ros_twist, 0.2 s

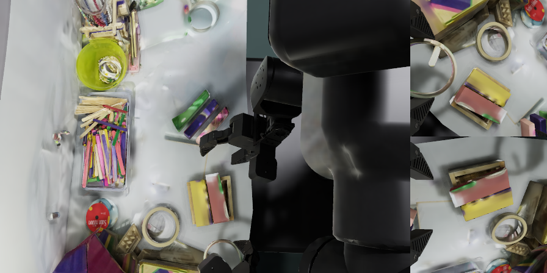R 145 43 83, 41 26 -87, 91 -17 38, 75. L 125 285 107, 24 -24 -94, -71 -70 0, 86. Camera 171 161 1131, 1 -15 -99, -100 -5 0

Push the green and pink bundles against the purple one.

right_twist: {linear: {x: 0.037, y: -0.091, z: -0.024}, angular: {x: -0.13, y: 0.42, z: -0.45}}
right_gripper: {position: 0.085}
left_twist: {linear: {x: 0.000, y: 0.000, z: 0.000}, angular: {x: 0.00, y: 0.00, z: 0.00}}
left_gripper: {position: 0.072}
